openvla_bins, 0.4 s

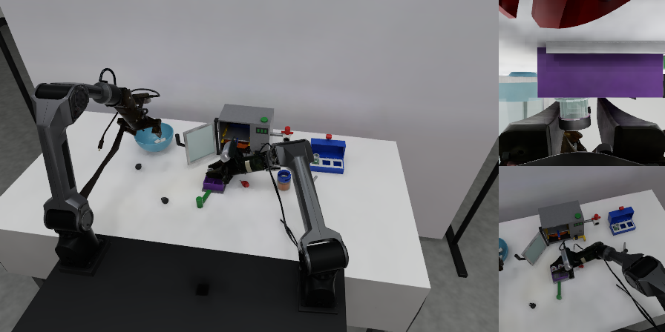R -133 17 1269, -93 16 33, -16 64 -75, 28. L -357 -118 1266, 11 38 92, -99 -7 15, 86. Camera 888, 0 -76 -65

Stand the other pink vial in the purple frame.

134 107 112 126 131 133 70 128 128 128 128 128 128 222
